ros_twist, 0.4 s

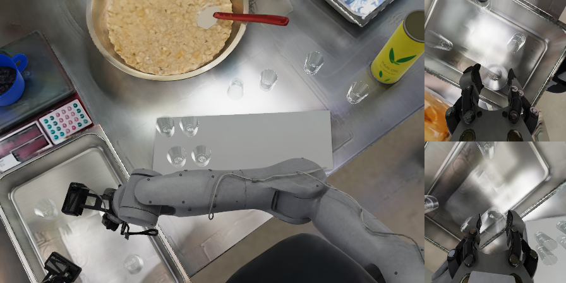R 466 182 136, 28 39 -88, 75 -66 -6, 54. L 352 317 143, 32 -49 -81, -87 -50 -4, 53. Camera 194 53 1194, 27 -16 -95, -51 -86 0

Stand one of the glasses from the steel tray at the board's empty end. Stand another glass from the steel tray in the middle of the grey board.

right_twist: {linear: {x: -0.031, y: -0.144, z: -0.006}, angular: {x: -0.03, y: 0.01, z: -0.09}}
right_gripper: {position: 0.013}
left_twist: {linear: {x: 0.050, y: -0.131, z: 0.012}, angular: {x: -0.03, y: -0.02, z: 0.12}}
left_gripper: {position: 0.012}
